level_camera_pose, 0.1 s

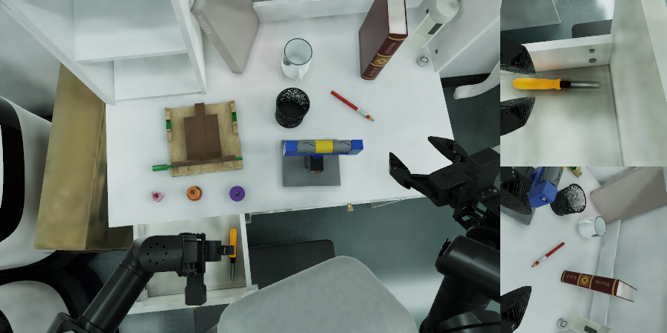R 354 784 214, -30 58 76, 93 -1 37, 92. L -79 1119 -27, 29 96 -1, -96 29 0, 29. Camera 1003, 0 98 20, 100 0 0
R589696304470558576593499537092 L480780243529596499404529500029

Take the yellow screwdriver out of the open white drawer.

L481781243529596499404529500029
